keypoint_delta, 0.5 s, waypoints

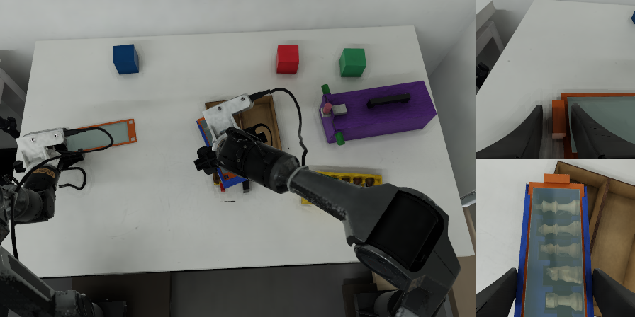R -25 763 319, -10 91 40, 92 -6 38, 69. L -419 832 368, -17 53 83, 98 1 20, 25. Camera 853, 0 93 37, 100 0 0

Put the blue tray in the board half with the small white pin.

R523505506543481556473488507 L500500500504500501496500499
